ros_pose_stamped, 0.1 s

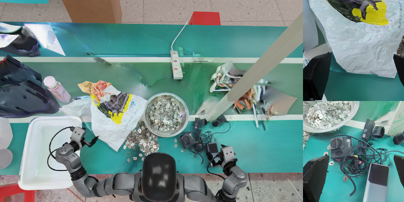R 166 -275 200, 74 34 -58, 37 -93 -8, 80. L 219 347 182, 69 -41 -60, -46 -88 7, 80. Camera 26 46 1149, 37 0 -93, 4 -100 2
right_pose: {position: {x: 0.1658, y: -0.2751, z: 0.2001}, orientation: {x: -0.877, y: -0.150, z: -0.440, w: 0.120}}
right_gripper: {position: 0.0798}
left_pose: {position: {x: 0.2193, y: 0.3466, z: 0.1825}, orientation: {x: 0.872, y: -0.200, z: 0.426, w: 0.137}}
left_gripper: {position: 0.0798}

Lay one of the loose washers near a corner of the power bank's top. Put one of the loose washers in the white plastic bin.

right_pose: {position: {x: 0.1666, y: -0.2726, z: 0.1964}, orientation: {x: -0.879, y: -0.164, z: -0.431, w: 0.125}}
right_gripper: {position: 0.0396}
left_pose: {position: {x: 0.2187, y: 0.3442, z: 0.1800}, orientation: {x: 0.873, y: -0.204, z: 0.421, w: 0.135}}
left_gripper: {position: 0.0398}
